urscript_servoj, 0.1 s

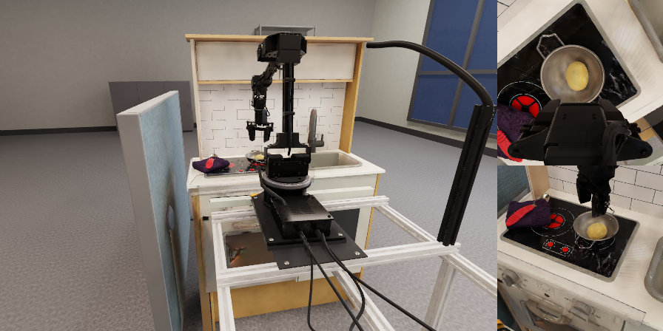R joints 2 9 14 -1 66 35, 318 6 164, 0 0 -100, -55 -83 0, 45. Camera -529 160 364, 94 -13 -33, -14 -99 -1
servoj([0.0316, 0.1549, 0.2419, -0.0154, 1.1551, 0.6179])
rq_move(49)

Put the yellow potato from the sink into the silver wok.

halt
